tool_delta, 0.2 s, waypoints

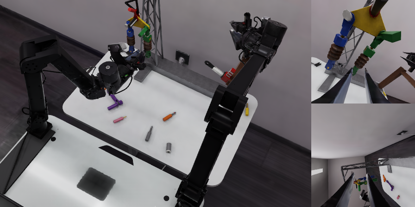R 269 862 926, -45 26 85, 14 97 -21, 28. L -52 971 909, 53 -3 85, 70 -55 -46, 29. Camera 1233, 0 82 57, 100 0 0

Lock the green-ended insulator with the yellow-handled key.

R523507481499511484499 L493497500501499517501
